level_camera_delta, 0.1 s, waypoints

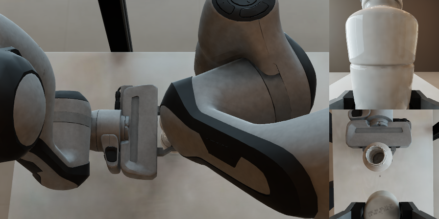R 88 663 275, 1 100 0, 1 0 100, 37. L 21 827 264, 100 1 0, 0 0 -100, 54. Camera 915, 0 94 35, 100 0 0

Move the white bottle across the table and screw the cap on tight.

R513504502499500501463 L518500499499499499459
